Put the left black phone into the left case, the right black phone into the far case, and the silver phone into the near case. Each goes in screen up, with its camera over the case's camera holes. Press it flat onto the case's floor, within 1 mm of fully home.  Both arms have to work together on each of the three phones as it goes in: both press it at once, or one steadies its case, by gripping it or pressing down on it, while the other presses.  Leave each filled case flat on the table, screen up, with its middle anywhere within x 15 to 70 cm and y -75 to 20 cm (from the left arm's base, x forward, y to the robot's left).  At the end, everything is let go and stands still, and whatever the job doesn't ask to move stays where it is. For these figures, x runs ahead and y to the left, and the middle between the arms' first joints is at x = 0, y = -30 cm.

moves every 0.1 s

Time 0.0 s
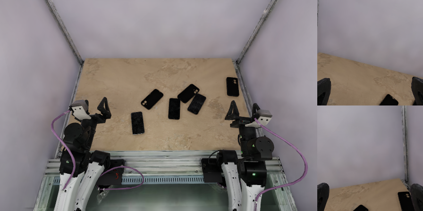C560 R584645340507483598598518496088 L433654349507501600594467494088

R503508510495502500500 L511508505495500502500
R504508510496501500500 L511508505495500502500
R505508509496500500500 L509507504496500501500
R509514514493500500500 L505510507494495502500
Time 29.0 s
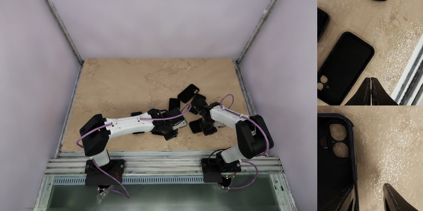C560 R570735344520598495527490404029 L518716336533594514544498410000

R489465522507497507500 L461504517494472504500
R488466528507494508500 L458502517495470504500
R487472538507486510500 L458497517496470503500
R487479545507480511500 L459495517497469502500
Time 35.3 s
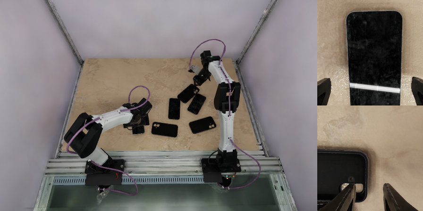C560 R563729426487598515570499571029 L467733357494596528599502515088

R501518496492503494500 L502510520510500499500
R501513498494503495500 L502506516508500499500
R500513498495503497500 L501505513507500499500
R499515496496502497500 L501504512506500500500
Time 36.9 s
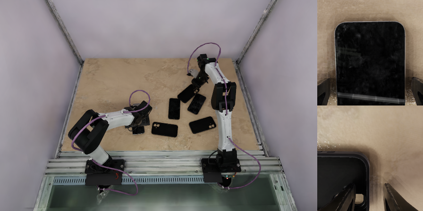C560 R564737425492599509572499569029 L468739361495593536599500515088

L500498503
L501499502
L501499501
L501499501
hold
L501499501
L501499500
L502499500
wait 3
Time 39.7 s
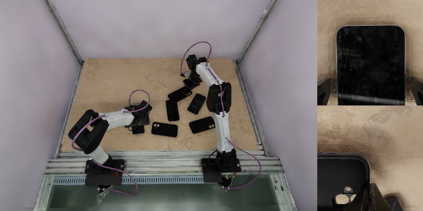C560 R549730414497600503586501551001 L468739362494593536599500515088

R466477488509532501500
R467479488509533501500
R465479488509533501499
R464477488508533501499
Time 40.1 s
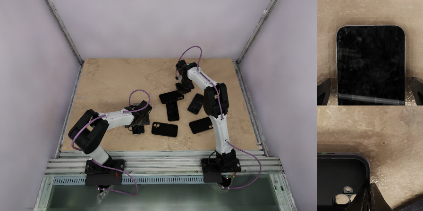C560 R537732407501600505596498527001 L468739362494593536599500515088

R464476489508533501500
R465475487508533501500
R467476485507533501499
R468475484507533501500
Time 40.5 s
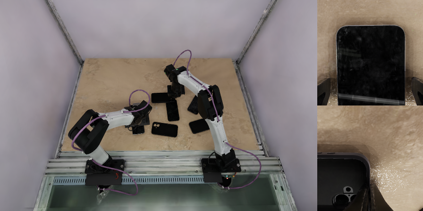C560 R525733401504600507600496501001 L468739362494593536599500515088

R468474483506533501500
R468474483506533501500
R467473484506533501500
R467475485505533500499
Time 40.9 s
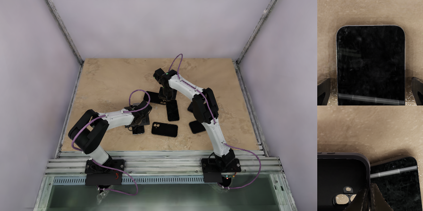C560 R512729394505599509597497474001 L468739362494593536599500515088

R472480485504531499500
R482489488501526498500
R497501491500518497499
R506506498500512497500
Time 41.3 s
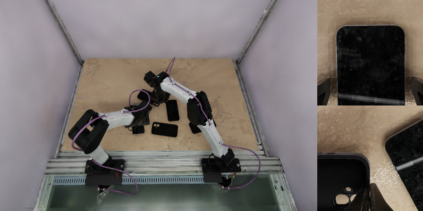C560 R503729389507599509590498456001 L468739362494593536599500515088

R510503502501508497500
R509504504502505498500
R508505505502504499500
R507507505502503499500
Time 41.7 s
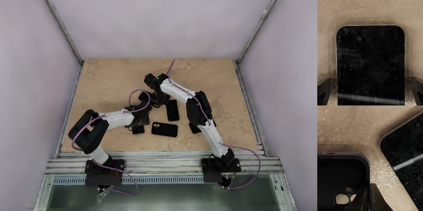C560 R504732388508599508588496452001 L468739362494593536599500515088

R506501507503502499500
R505499508503502499500
R505499507503502499500
R507501506502502499500
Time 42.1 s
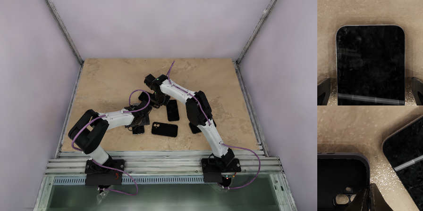C560 R504734389508599509588497452001 L468739362494593536599500515088

R508503505
R507502506
R506499506
R506497506
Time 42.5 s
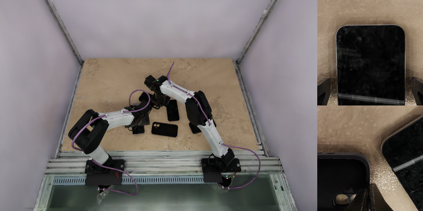C560 R504736389508599509588497452001 L468739362494593536599500515088

R507497505
R507497505
R507497504
R506497503
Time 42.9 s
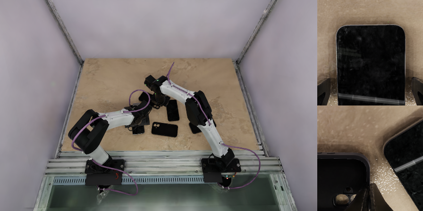C560 R504736389508599510588498452001 L468739362494593536599500515088

R506497503
R505497502
R504497501
R502497500
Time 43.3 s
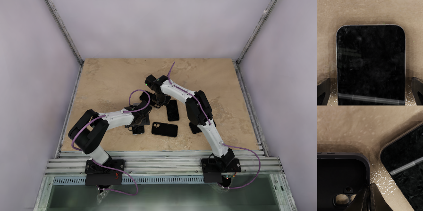C560 R505736390509599510587497451001 L468739362494593536599500515088

R501497499
R500497498
R499497499
R499497500
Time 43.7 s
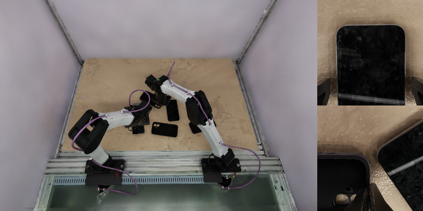C560 R506736390510599510587496451001 L468739362494593536599500515088

R499497500
R498497500
R498498501
R498498501
R498498501
R498498501501500501530
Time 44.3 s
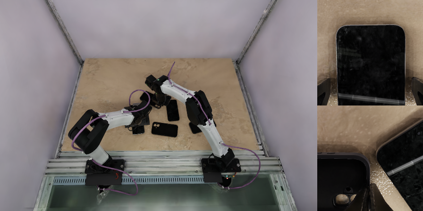C560 R506736389510599509587496451003 L468739362494593536599500515088

R498498501501500501530
R498498501501500501524
R499498501
R499498501
R499498501
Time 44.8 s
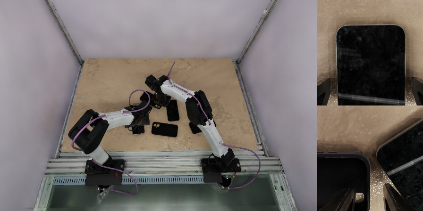C560 R506736390510599510587496451029 L468739362494593536599500515088

R499498501
R499486500
R500474500
R500469500
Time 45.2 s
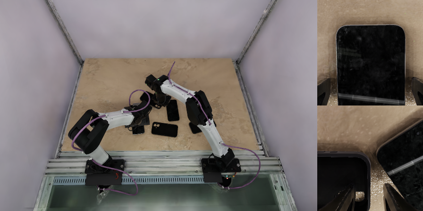C560 R506734390509599510587497451029 L468739362494593536599500515088

R499466501
R506465502500496500500
R513464502499493499500
R525470508498485499500
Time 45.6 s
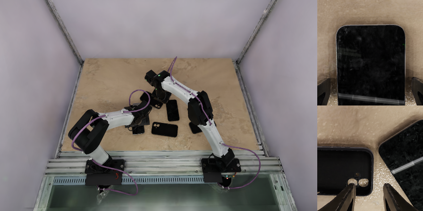C560 R506726391508599511588498453029 L468739362494593536599500515088

R536476516498479499500
R542486520498474500500
R544497519497470499500
R540506518497467500500
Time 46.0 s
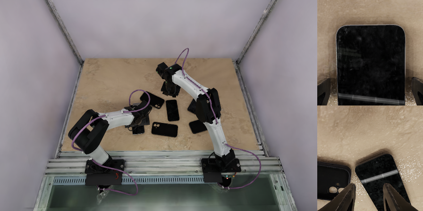C560 R520721397508599511595496469029 L468739362494593536599500515088

R534508520498465501500
R531505522500465502500
R531500523501465503500
R532496524502465503500
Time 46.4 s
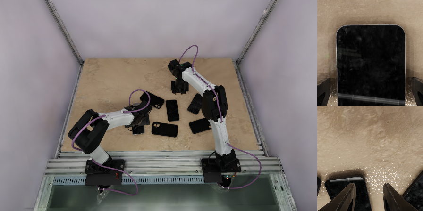C560 R533723404505599511600495495029 L468739362494593536599500515088

R532494524502465503500
R533495523502465502500
R533496522501464502500
R532496523502464502500
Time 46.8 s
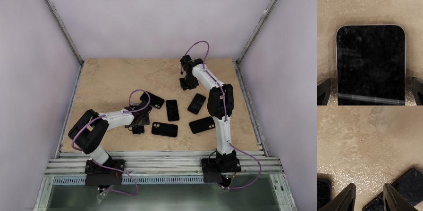C560 R546722410502599512597495522029 L468739362494593536599500515088

R531495525503464503500
R528497524503466503500
R524501521501469502500
R518506516499472502500
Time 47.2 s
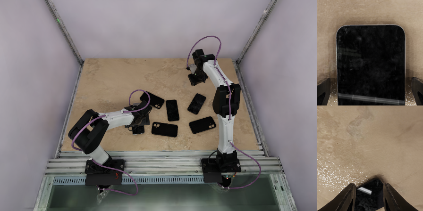C560 R557717418498598518589494545029 L468739362494593536599500515088

R508512509497479502500
R505516505496482502500
R504516503496484502500
R505514506497486502500
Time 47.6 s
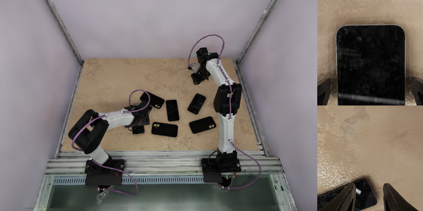C560 R560717420496598517582493557029 L468739362494593536599500515088

R506513507497488502500
R506513506497489503500
R504514505497490503500
R503514504496490503500
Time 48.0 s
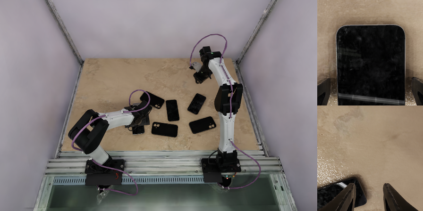C560 R564717422495598518577492563029 L468739362494593536599500515088

R503514505497490503500
R500514504497492503500
R498515500496494503500
R496515500496495503500
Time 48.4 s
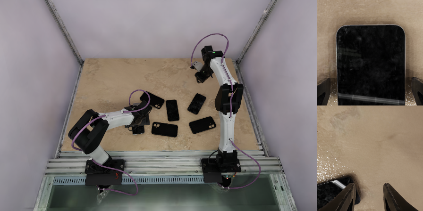C560 R566717423495598518574492566029 L468739362494593536599500515088

R495515500496496503500
R495515500496496503500
R495515501497497503500
R496513500497497503500
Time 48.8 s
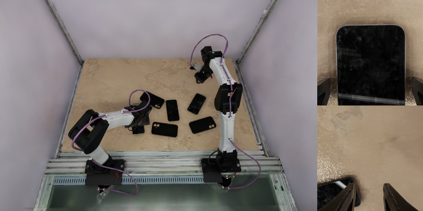C560 R565718423494598516573493568029 L468739362494593536599500515088

R497509499498498502500
R498502500
hold
R500498501
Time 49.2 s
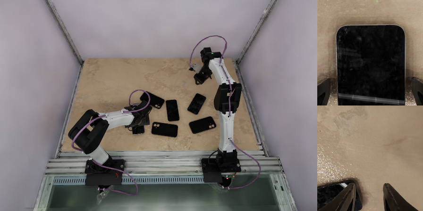C560 R564721423491599514572496570029 L468739362494593536599500515088

R501498501
R501498501
R501498501
hold
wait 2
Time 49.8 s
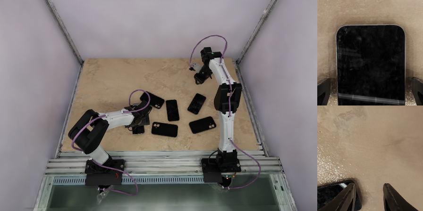C560 R564720423491599515572496569029 L468739362494593536599500515088

hold
hold
L500500500500500500475
L500500500500500500475
L500500500500500500483
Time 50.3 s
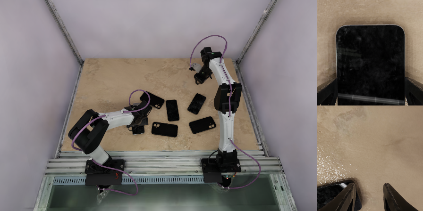C560 R564720423491599515572496569029 L468739362494593536599500515071

L500500500500500500492
L500500500500500500492
L500500500500500500492
R493486490502502502500 L499488500
R486473480504503503500 L500477500
R478471468507504506470 L500470500
R471465466512505508470 L501464502
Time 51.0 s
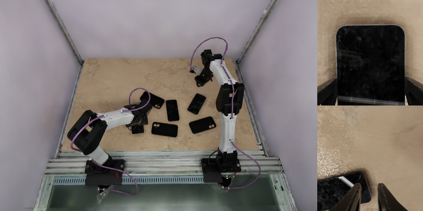C560 R564719415491599512574498567009 L467735362493594535599502515071

R465467471516505509483 L501466503
R461479476517505510500 L503476505502497499490
R462495477516505511500 L506485508501494499490
R465505476514506511500 L508491511501491499490
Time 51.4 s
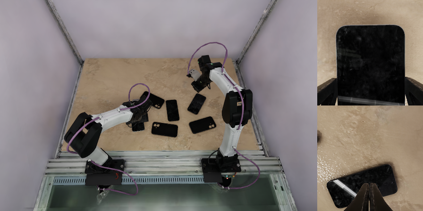C560 R555715403486596523576496565000 L469729363494593535599500517071

R465505476514506511500 L510494517501486500490
R464498478516506512500 L512497520501482500490
R465494480516506512500 L512497521502481501490
R465493478516506513500 L513496522503480501490
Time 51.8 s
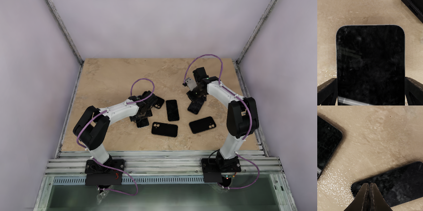C560 R547718392480593531579496561000 L473728369490594533595500530071

R465494477516507513500 L512495522503479501490
R468496476515507512500 L511495521502479502490
R468495475514507512500 L511496521502478502490
R469491476515508512500 L510496520502478503490
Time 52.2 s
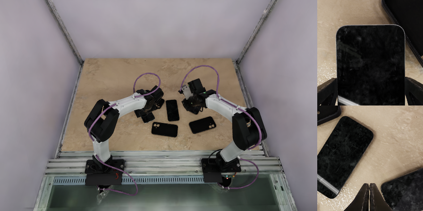C560 R539719382474588539581498559000 L478728375486594532590499544071

R471491478514508511500 L508497517502479503490
R480491487512507509500 L510496520502477503490
R489491499509506507500 L512496522501474503490
R497494506507505505500 L514495526501472504490
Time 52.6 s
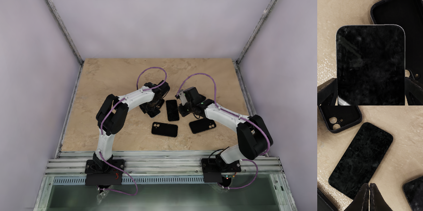C560 R531718375469583547583500556000 L485728384480594528577498563071

R499497506505504503500 L514496526501471504490
R500498503504503502500 L503497513500477505490
R500499502503502502500 L499497508499479506490
R501499501503502501500 L496496505498480506490
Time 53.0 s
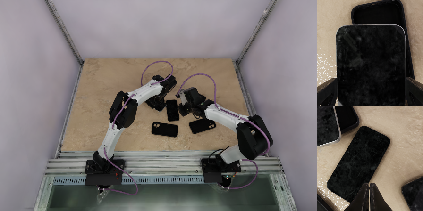C560 R532718376469581549584500554000 L492728391475594524563497578071

R500497502 L499494510499481506490
R499496502 L497497507500485506490
R499497501 L490502500498490507490
L485504496498493507490
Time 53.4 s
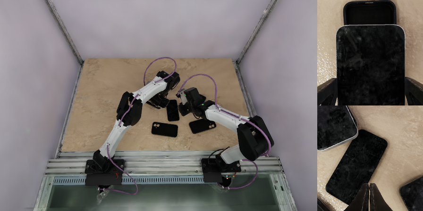C560 R532717377469580552585499553000 L495728395472594521553497585071

L485503498499496506490
R500501498 L488504501500497505490
R500502498 L488506503501498505490
R500502498 L487507503501498505490
R500501498 L487509505501498505490
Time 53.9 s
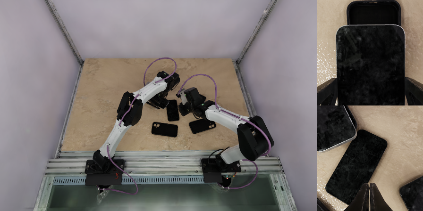C560 R532717377469580552585499553000 L494729394471594520552498585071

R499501499 L486511505500498505490
L486509505500498504490
L486508504500498505490
L487506504500498504490
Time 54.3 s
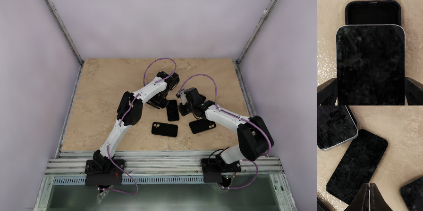C560 R532717377469580552585499553000 L494730395471594520552498586071

L488506503500498505490
L488506502500498504490
L488505502500498504490
L489504502500498504490
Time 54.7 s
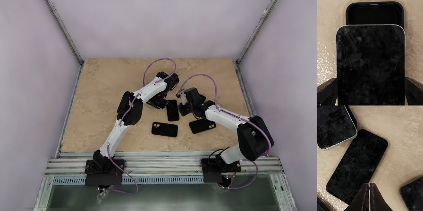C560 R532717377469580552585499553000 L493731395470593519551499586071

L491502502501499503490
L495501501
L498501499
hold
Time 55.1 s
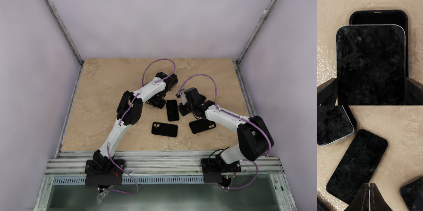C560 R532717377469580552585499553000 L491732396467592519551500586071

L502498500
L502498500
L502498500
L502498500
L502498499
L502498499
L501498499
L501498499
L499500503
L497501507
